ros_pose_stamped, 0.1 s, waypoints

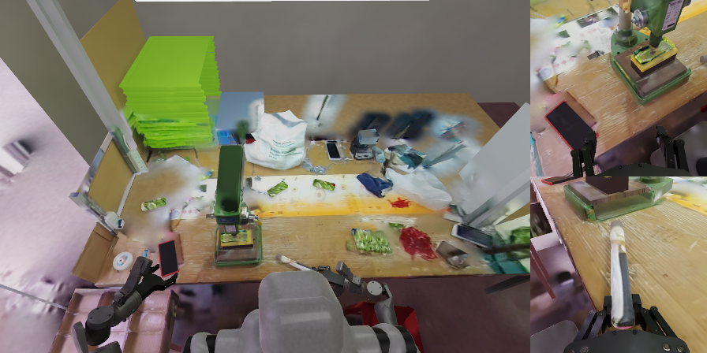R 316 -157 18, 43 86 -28, 89 -45 0, 23. L 260 417 260, 73 -35 -59, -43 -90 1, 72. Camera -48 79 1173, 62 -3 -78, -4 -100 0
right_pose: {position: {x: 0.3163, y: -0.1571, z: 0.0180}, orientation: {x: -0.682, y: -0.419, z: -0.510, w: 0.315}}
right_gripper: {position: 0.0231}
left_pose: {position: {x: 0.2602, y: 0.4166, z: 0.2597}, orientation: {x: 0.870, y: -0.193, z: 0.442, w: 0.103}}
left_gripper: {position: 0.0724}

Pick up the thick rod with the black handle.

right_pose: {position: {x: 0.3176, y: -0.1570, z: 0.0533}, orientation: {x: -0.681, y: -0.422, z: -0.508, w: 0.316}}
right_gripper: {position: 0.0000}
